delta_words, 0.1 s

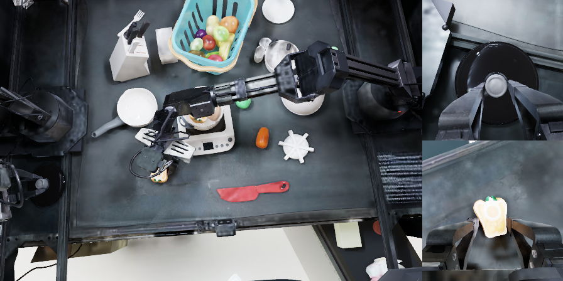R -143 809 100, -24 79 -57, -92 -1 38, 40. L -467 792 56, 61 77 19, 32 -2 -95, 26. Camera 828, -1 98 22, 100 1 0

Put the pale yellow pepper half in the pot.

R right 11 up 44 away 19 cw 2 close 20 L right 0 tipaway 0 close 16
